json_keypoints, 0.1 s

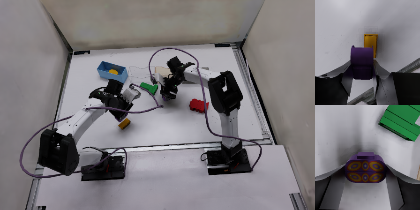R 365 -34 48, 0 59 -81, 100 0 0, 63. L 226 206 105, 29 -22 -93, -72 -69 -6, 31. Camera -191 27 936, 48 -1 -88, -5 -100 -2
{"right": {"points": [365.3, -104.1, 145.6, 323.7, -33.5, 48.5, 407.2, -33.8, 48.4]}, "left": {"points": [191.9, 232.6, 216.7, 207.6, 188.0, 103.5, 244.7, 223.5, 106.3]}}

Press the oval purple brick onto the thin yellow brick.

{"right": {"points": [365.1, -106.7, 125.2, 328.7, -38.8, 27.1, 396.7, -39.1, 25.2]}, "left": {"points": [191.7, 233.0, 203.1, 203.5, 200.0, 87.0, 229.3, 224.9, 88.0]}}
